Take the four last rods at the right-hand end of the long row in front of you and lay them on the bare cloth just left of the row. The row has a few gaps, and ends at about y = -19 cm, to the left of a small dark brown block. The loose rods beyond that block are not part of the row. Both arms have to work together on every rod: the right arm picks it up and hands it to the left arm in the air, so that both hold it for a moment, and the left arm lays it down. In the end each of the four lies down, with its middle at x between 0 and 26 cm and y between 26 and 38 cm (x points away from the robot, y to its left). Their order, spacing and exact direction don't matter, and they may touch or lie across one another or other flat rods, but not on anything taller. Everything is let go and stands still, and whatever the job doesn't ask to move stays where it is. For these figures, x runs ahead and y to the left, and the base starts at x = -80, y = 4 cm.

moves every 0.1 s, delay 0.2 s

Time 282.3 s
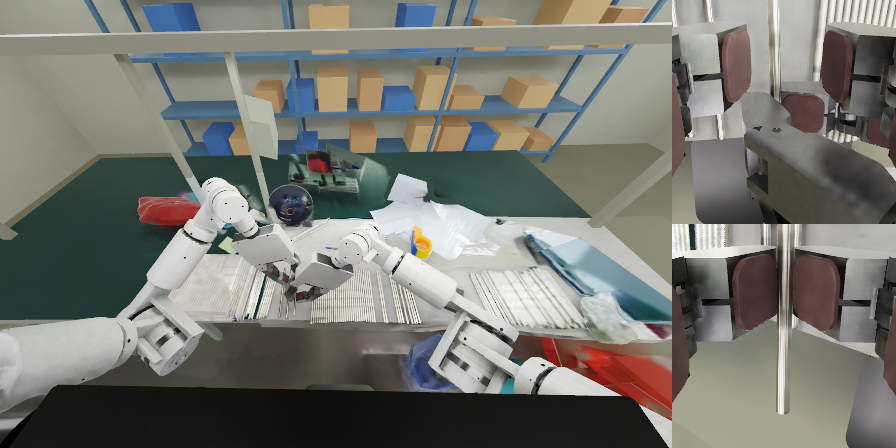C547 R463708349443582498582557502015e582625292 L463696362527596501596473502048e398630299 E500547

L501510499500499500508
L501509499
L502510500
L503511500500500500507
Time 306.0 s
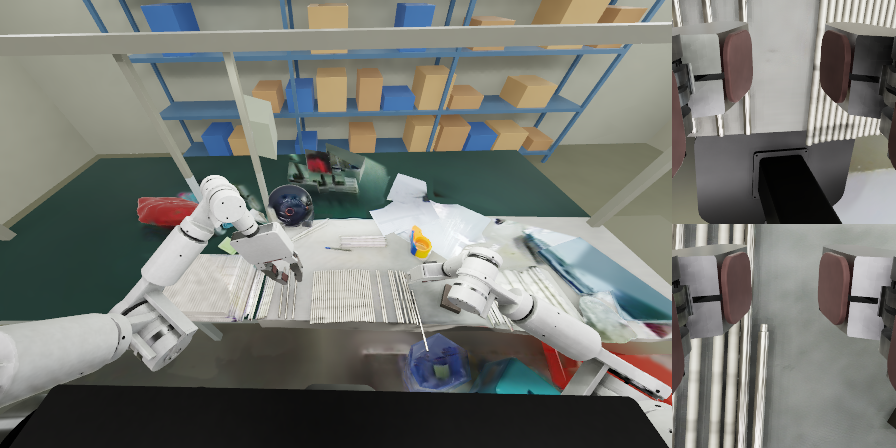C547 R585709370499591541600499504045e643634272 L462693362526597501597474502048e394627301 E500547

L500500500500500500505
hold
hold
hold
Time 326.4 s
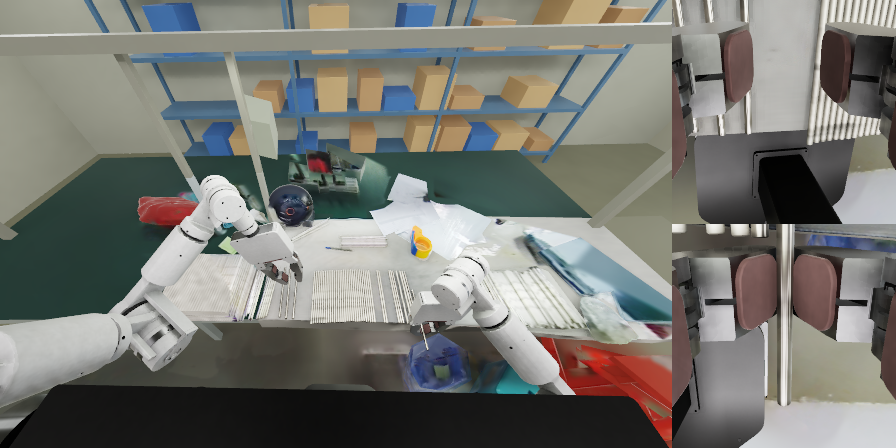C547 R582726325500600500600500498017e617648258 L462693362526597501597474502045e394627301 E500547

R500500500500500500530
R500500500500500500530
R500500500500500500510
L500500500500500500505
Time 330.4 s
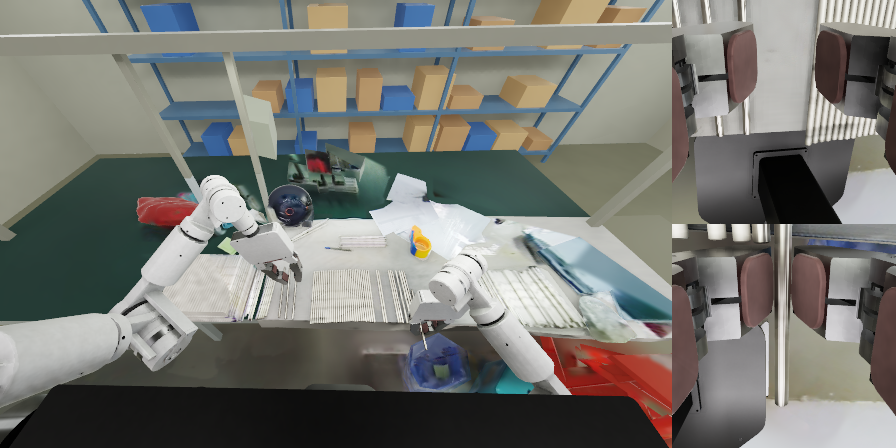C547 R582726326500600500600500498023e614648258 L462693362526597501597474502046e394627301 E500547

R499500500500500500492
R500500500500500500507 L500500500500500500508
R500500499
R501500498
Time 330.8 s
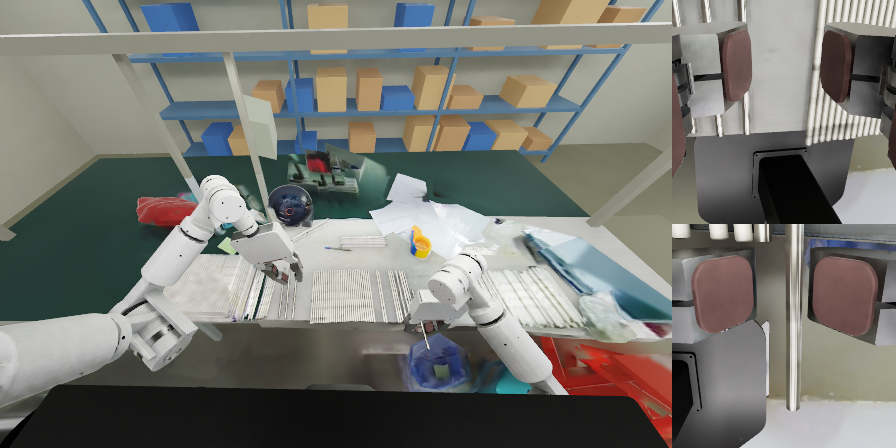C547 R582726326500600500600500497016e613648258 L462693362526597501597474502048e394627301 E500547

R500500498 L500499500500500500506
hold
hold
L500500500500500500505
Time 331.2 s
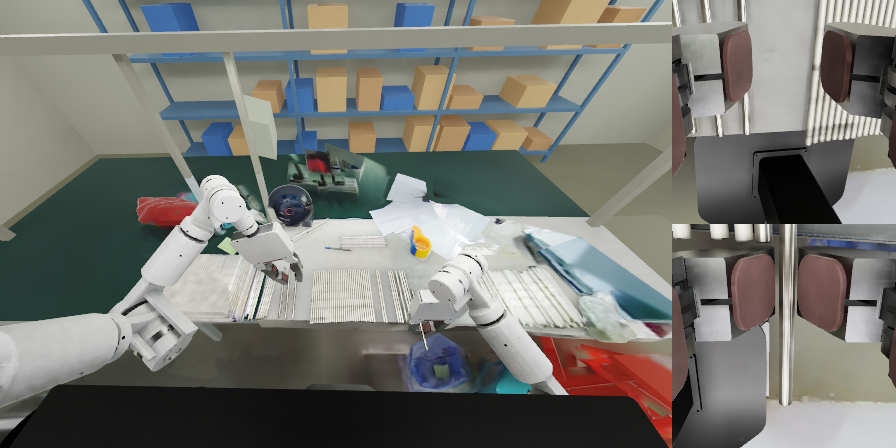C547 R582726326500600500600500498016e613648258 L462693362526597501597474502045e394627301 E500547

hold
hold
hold
L500500500500500500505
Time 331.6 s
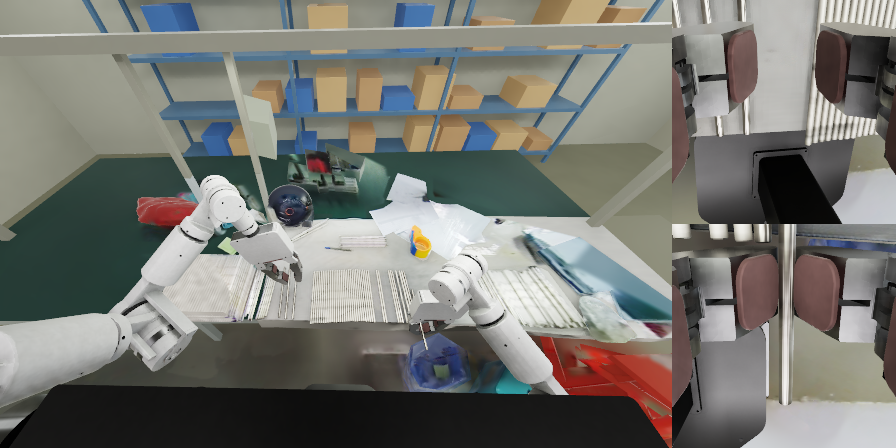C547 R582726326500600500600500497016e613648258 L462693362526597501597474502043e394627301 E500547

hold
hold
L500500500500500500505
hold
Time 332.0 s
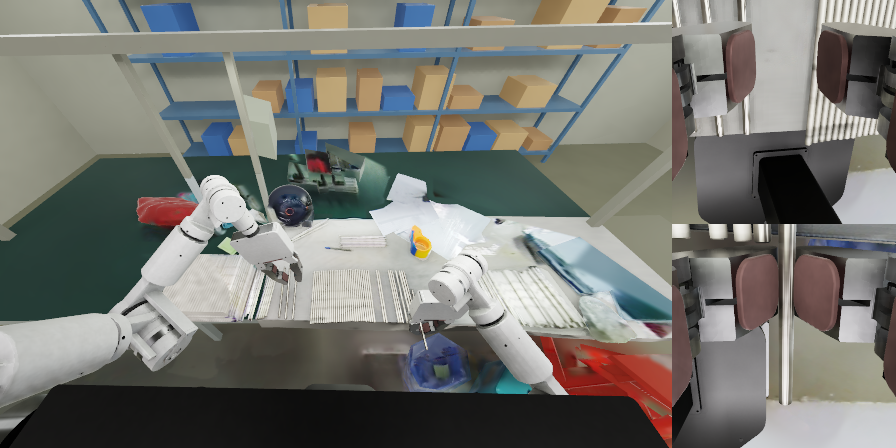C547 R582726326500600500600500497016e613648258 L462693362526597501597474502047e394627301 E500547

hold
L500500500500500500505
hold
hold
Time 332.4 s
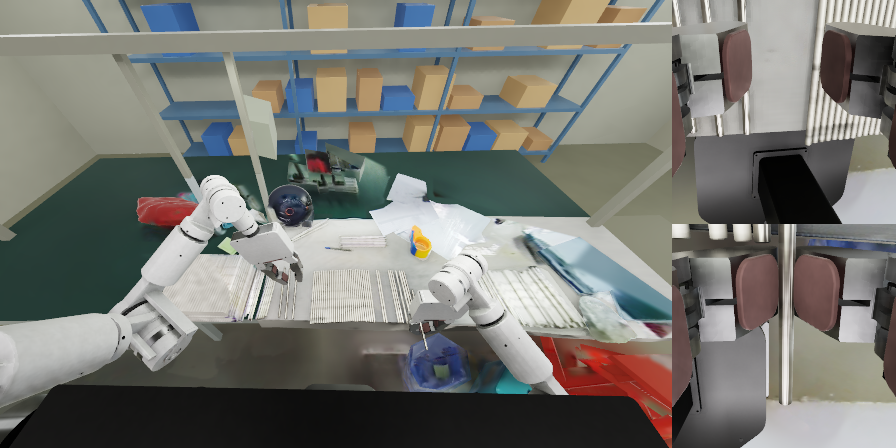C547 R582726326500600500600500497016e613648258 L462693362526597501597474502046e394627301 E500547

L500499500500500500507
hold
hold
L500500500500500500507
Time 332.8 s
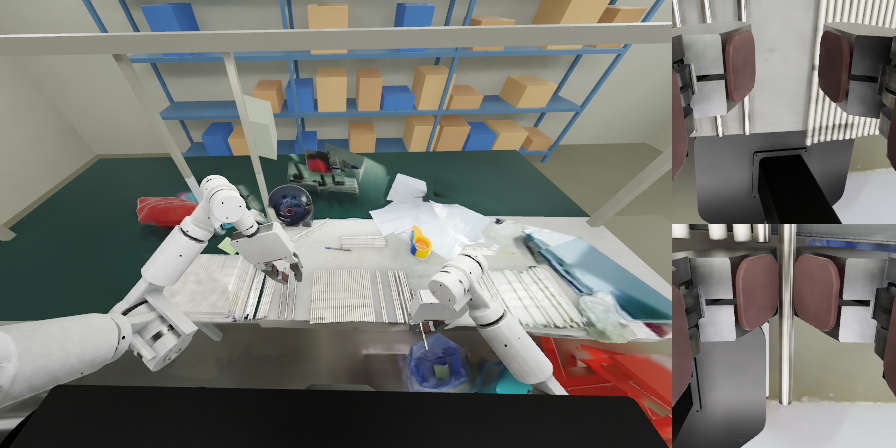C547 R582726326500600500600500497016e613648258 L462693362526597501597474502044e394627301 E500547

hold
hold
L500500500500500500508
hold
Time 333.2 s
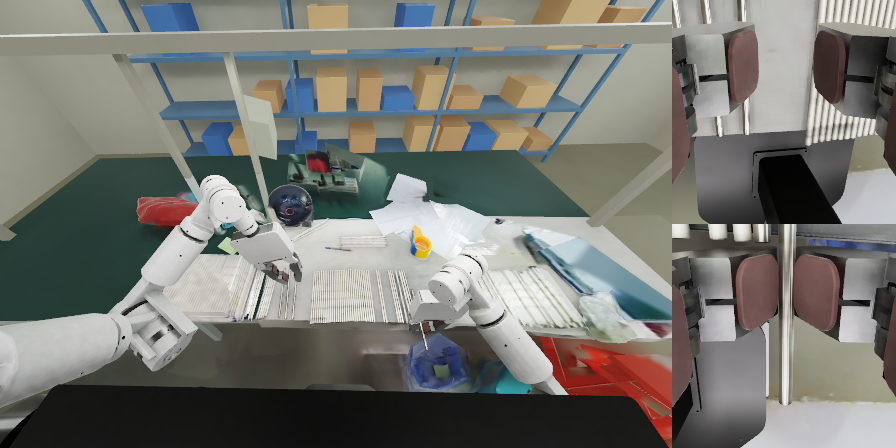C547 R582726326500600500600500497016e613648258 L462693362526597501597474502045e394627301 E500547

hold
L500500500500500500507
hold
hold
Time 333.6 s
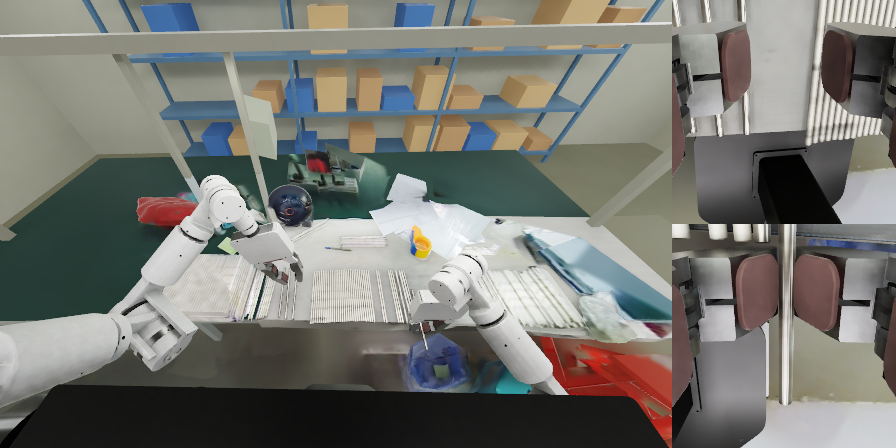C547 R582726326500600500600500497016e613648258 L462693362526597501597474502049e394627301 E500547

L500499500500500500506
R500499498
R500498497
R500494498 L500500500500500500505
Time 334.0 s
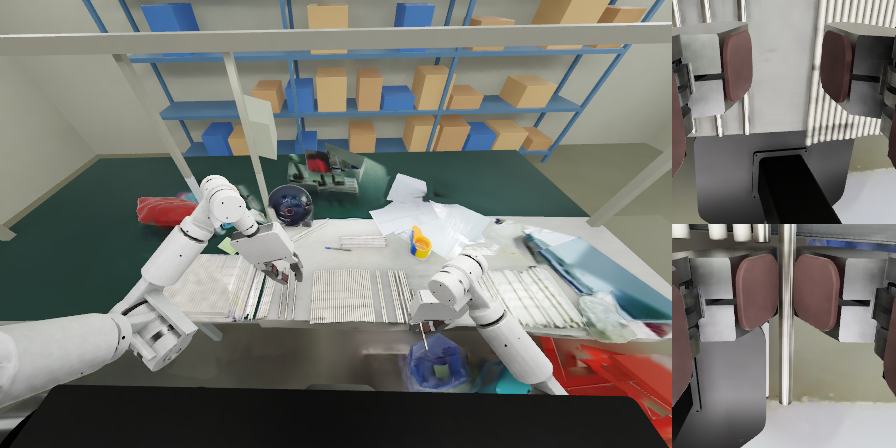C547 R582726326500600500600500497016e613648258 L462693362526597501597474502049e394627301 E500547

R500491499
R500483501
R499476503
R498469510 L500500500500500500505
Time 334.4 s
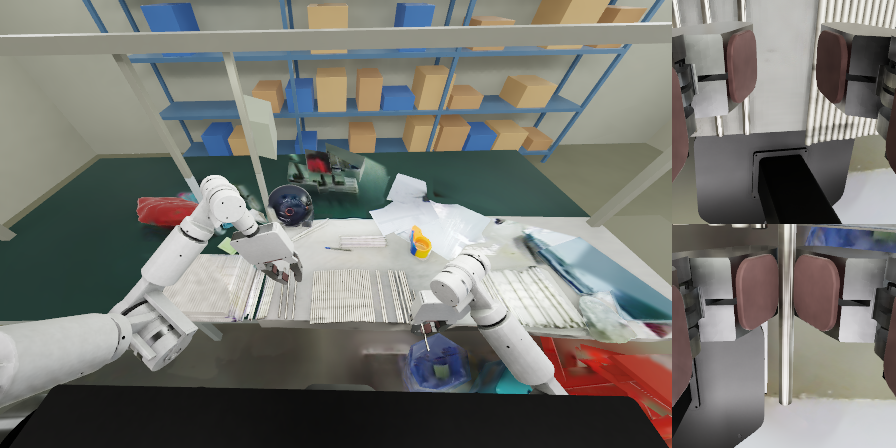C547 R582724325500600500600500498016e613648257 L462693362526597501597474502043e394627301 E500547

R499465515
R499467519
R499471520 L500500500500500500505
R499483512
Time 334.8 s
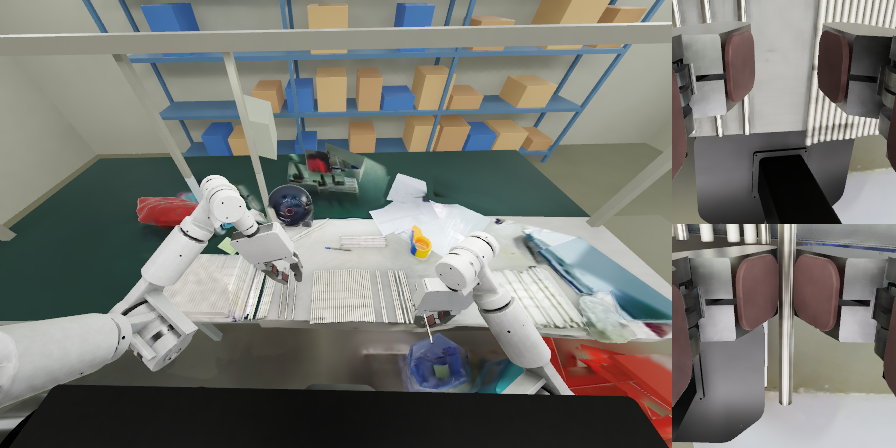C547 R583710329500600500600500498016e610645266 L462693362526597501596474502047e394627301 E500547

R499494505
L500500500500500500505
hold
hold
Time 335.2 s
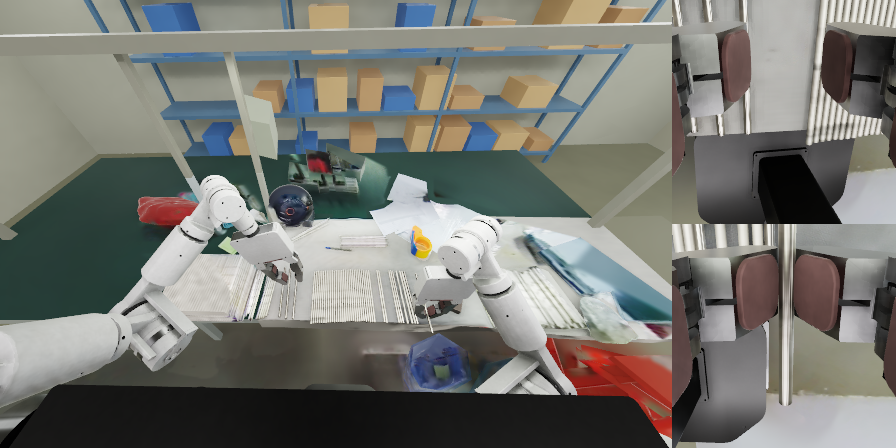C547 R582704333500600500600500498016e608643272 L462693362526597501596474502050e394627301 E500547

L500499500500500500507
hold
hold
L500500500500500500508
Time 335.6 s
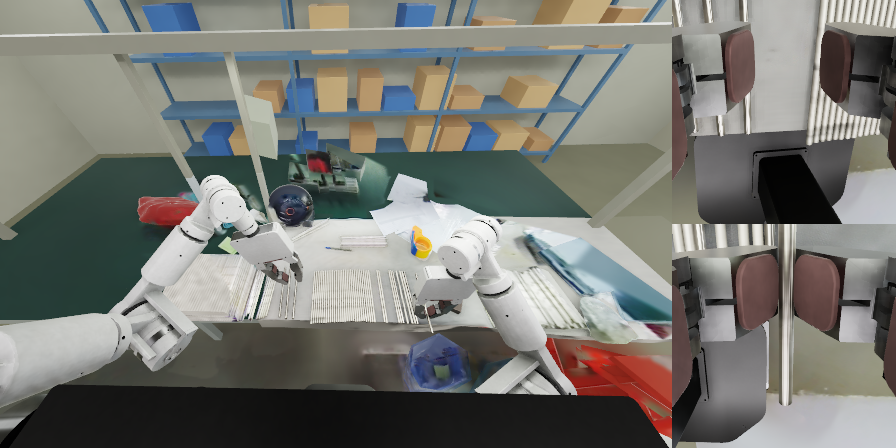C547 R582704333500600500600500498016e608643272 L462693362526597501596474502044e394627301 E500547

hold
hold
L500500500500500500505
R494501502500499500500e498498503
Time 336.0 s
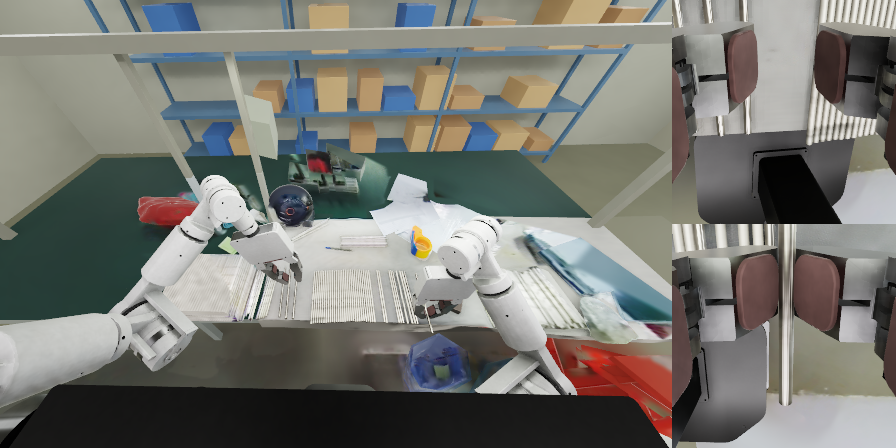C547 R582704333500600500600500498016e608643272 L462693362526597501596474502045e394627301 E500547

R477504508500497503500e495497506
R453507515501496506500e490495509
R432509520501495509500e486493512 L500500500500500500506
R414510520501493512500e483491515
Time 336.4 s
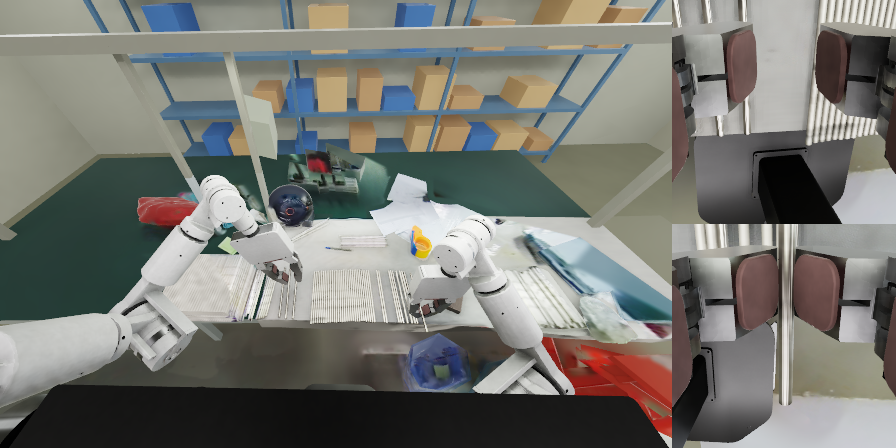C547 R575706335497600500600503500016e607642274 L462693362526597501596474502046e394627301 E500547

R402509518501494514500e481489516
R393507514500495514500e478487518 L500499500500500500507
R391504509499496515500e476484519
R392501505498497515500e476484517
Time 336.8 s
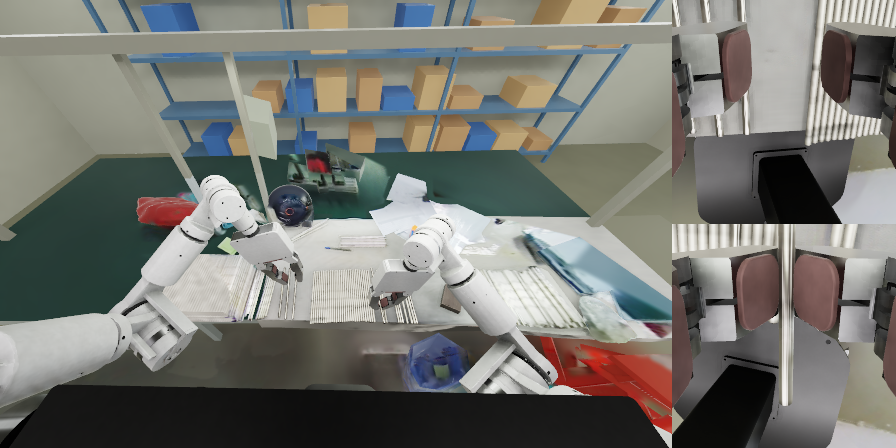C547 R537710344478598501597522508016e600638280 L462693362526597501596474502048e394627301 E500547

R399499502497499514500e476483516 L500500500500500500507
R408496502498501513500e478483514
R420495503498503512500e480485511
R433495504498503510500e482486510 L500500500500500500506
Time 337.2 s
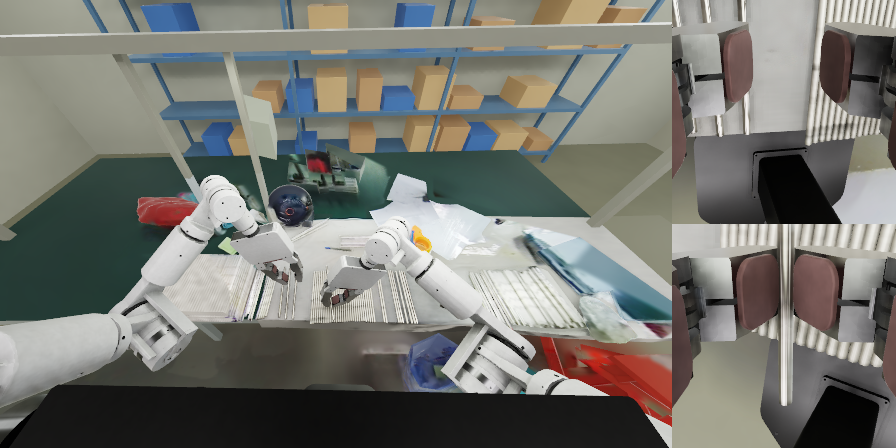C547 R492710346457590498590543510016e590632287 L462693362526597501596474502045e394627301 E500547

R448495505498503508500e485487508
R463495505499503506500e489491506
R480497503499502503500e494495503
R493499501e497498501
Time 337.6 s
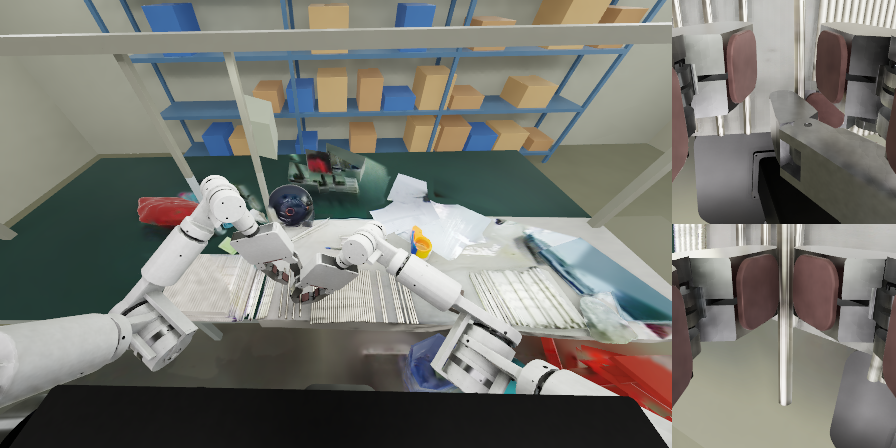C547 R468709348445583498583555505016e584627291 L462693362526597501596474502043e394627301 E500547

hold
hold
L500499500500500500506
hold
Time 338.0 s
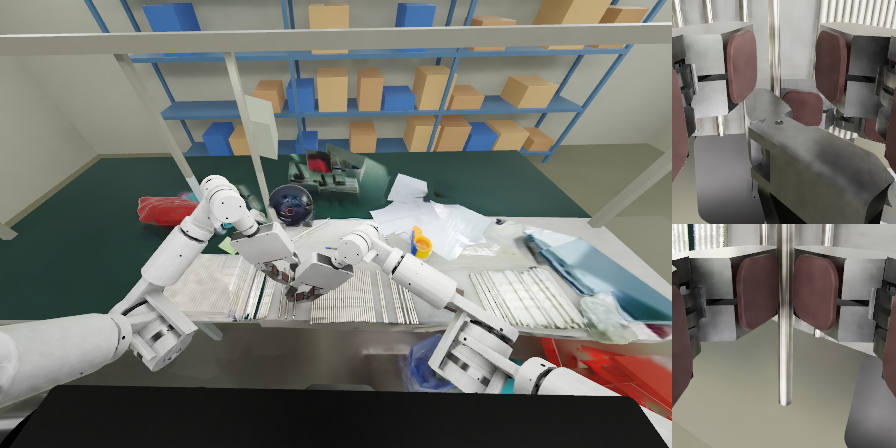C547 R463708349443582498582557502016e582625292 L462693362526597501596474502043e394627301 E500547

hold
L500500500500500500506
hold
hold
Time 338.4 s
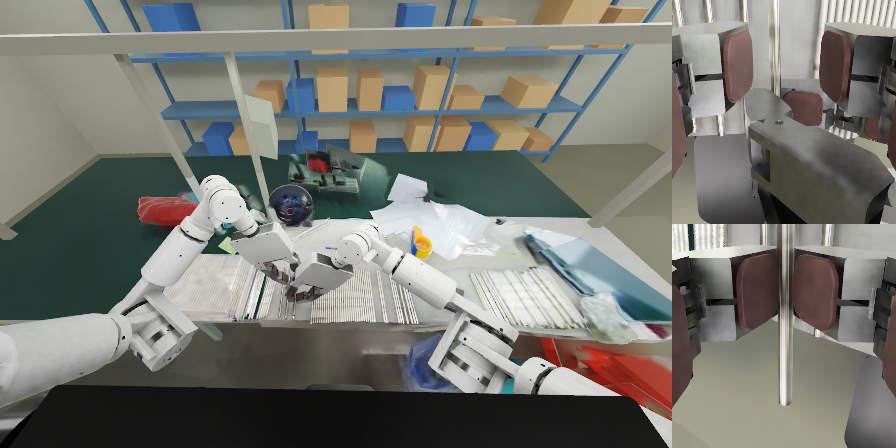C547 R463708349443582498582557502016e582625292 L462693362526597501596474502048e394627301 E500547

L500500500500500500506
hold
hold
L500500500500500500505
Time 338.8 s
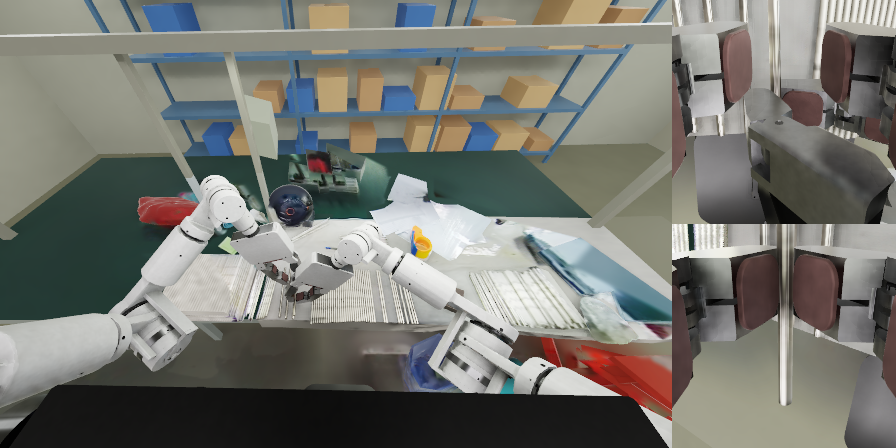C547 R463708349443582498582557502016e582625292 L462693362526597501596474502046e394627301 E500547

hold
hold
hold
L500499500500500500505
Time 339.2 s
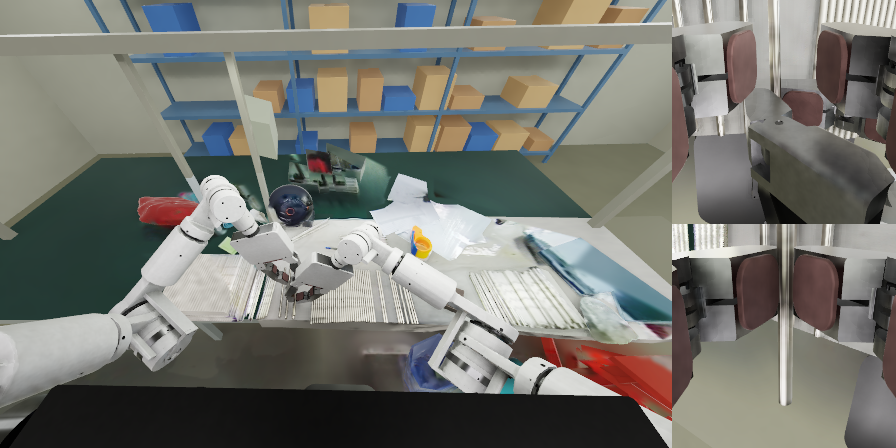C547 R463708349443582498582557502016e582625292 L462693362526597501596474502044e394627301 E500547

hold
hold
L500500500500500500507
hold
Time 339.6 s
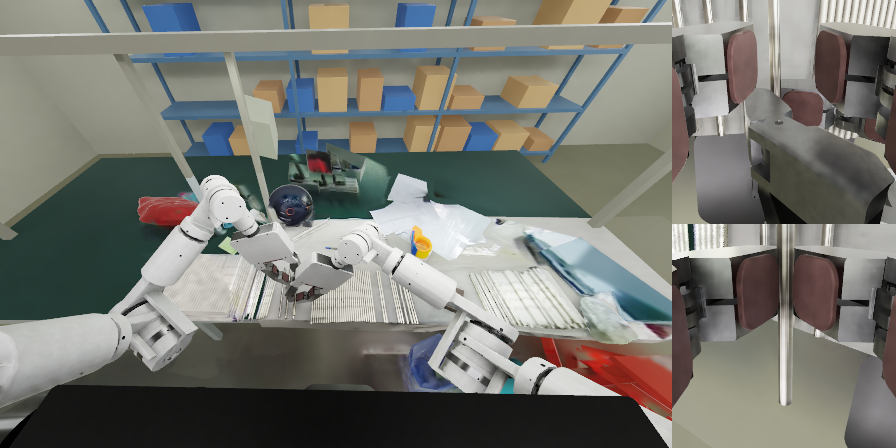C547 R463708349443582498582557502016e582625292 L462693362526597501596474502046e394627301 E500547

hold
L500500500500500500507
hold
hold
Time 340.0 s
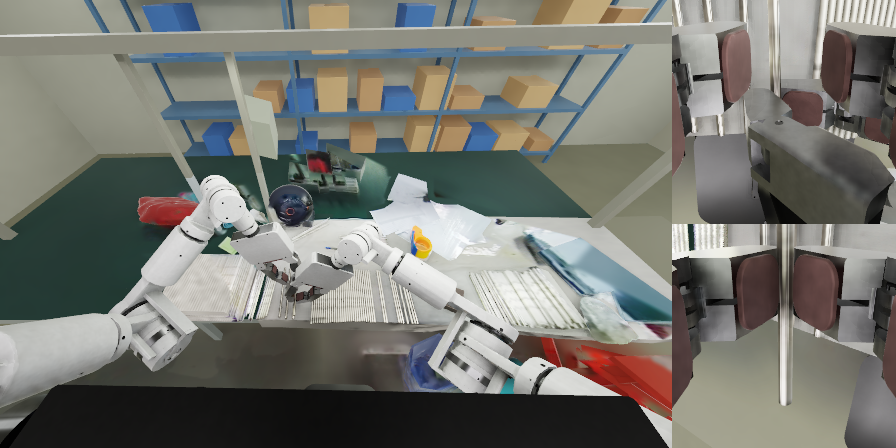C547 R463708349443582498582557502016e582625292 L462693362526597501596474502048e394627301 E500547

L500499500500500500507
hold
hold
L500500500500500500505
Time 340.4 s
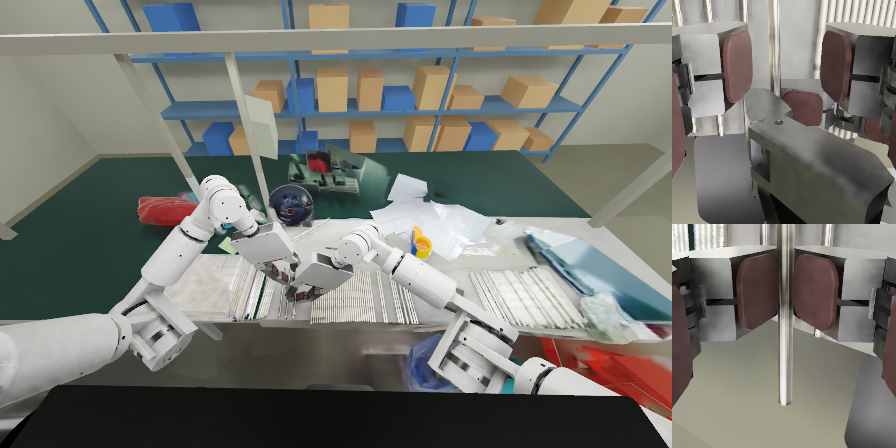C547 R463708349443582498582557502016e582625292 L462693362526597501596474502045e394627301 E500547

L501506500
L500512500500499500500
L500514499
L500514499499499500500
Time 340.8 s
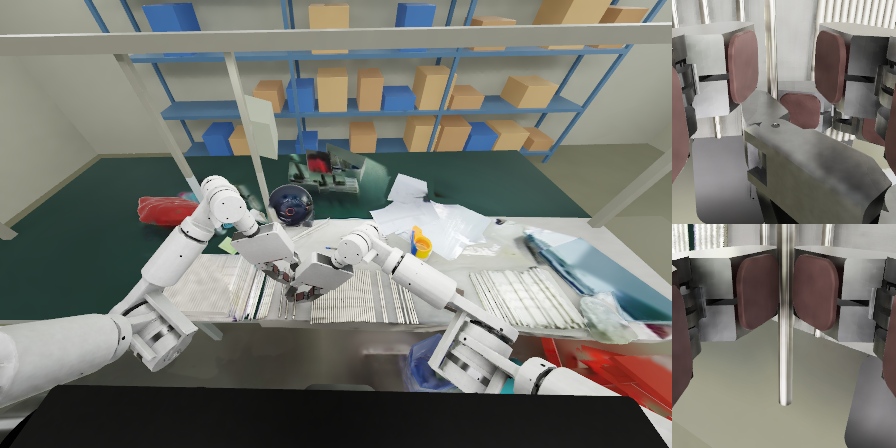C547 R463708349443582498582557502016e582625292 L463694362527596501596473502044e394627301 E500547

L500514499
L500513500
L502512500500499500505
L503511500
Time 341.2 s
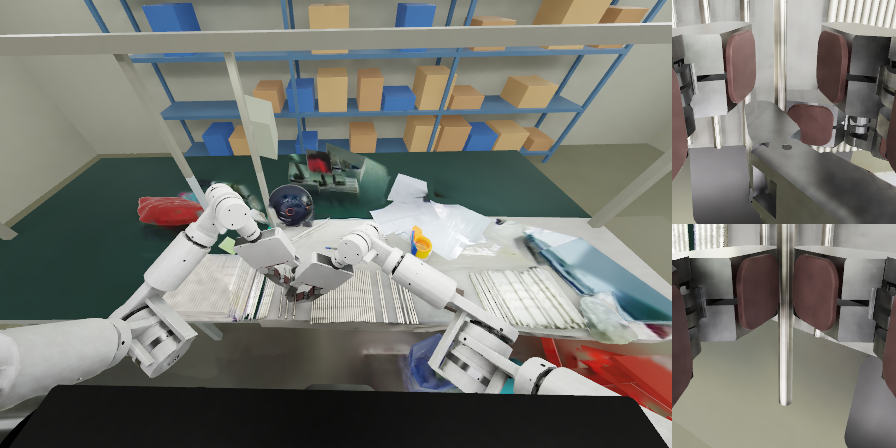C547 R463708349443582498582557502016e582625292 L463700362527596501596473504044e394629299 E500547

L502510499
L502509499500500500507
L502509500
L502508500
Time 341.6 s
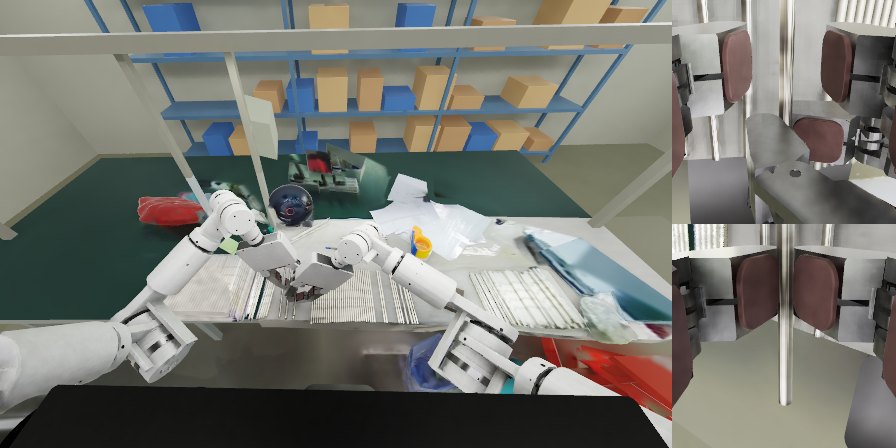C547 R463708349443582498582557502016e582625292 L463705362526596501596474505047e394631297 E500547

L502507499500500500507
L502506499
L501505500
L501504500500500500487
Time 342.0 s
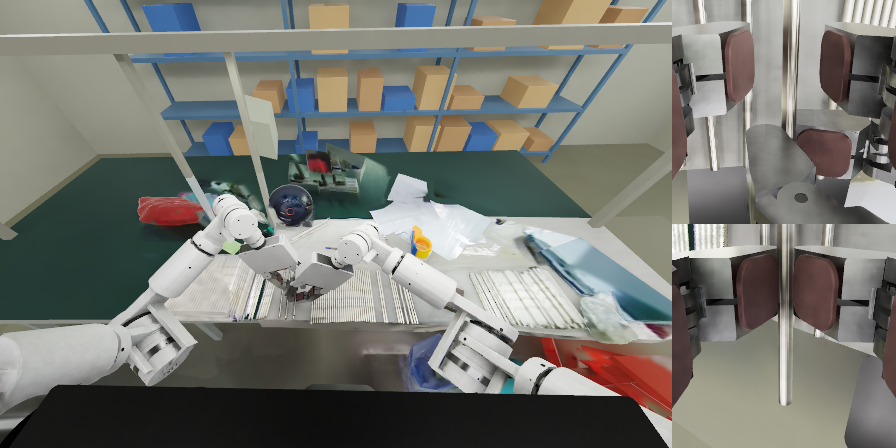C547 R463708349443582498582557502016e582625292 L464708362526596501596474505044e394632296 E500547

L501504500500500500481e506502498
L501504500e506502498
L502504499
L501502499500500500505
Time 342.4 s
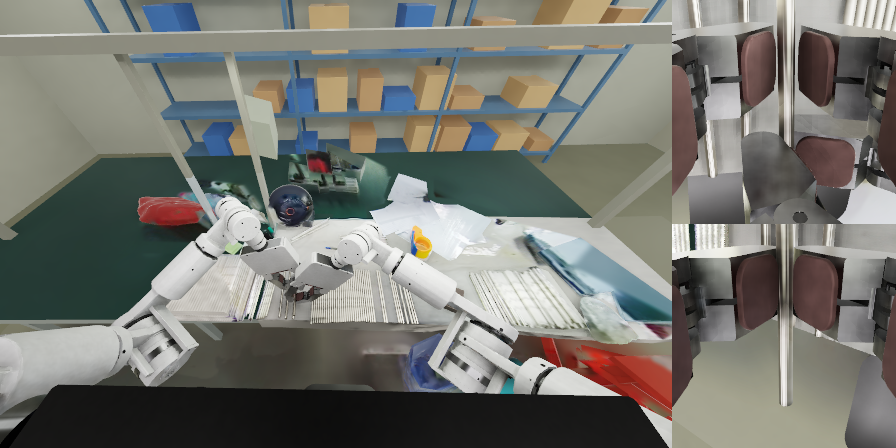C547 R463708349443582498582557503016e582625292 L465710362526597501596474504023e395632295 E500547

L501500500500500500491
L501500500500500500494
L500498500500500500505
L499497500
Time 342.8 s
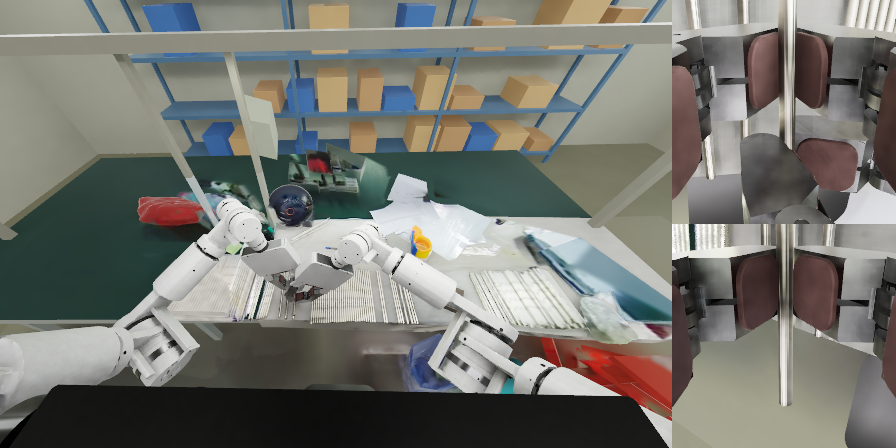C547 R463708349443582498582557503016e582625292 L465711362526597501596474504018e395633295 E500547

L498494500
L497492500
L499493500
L500496501
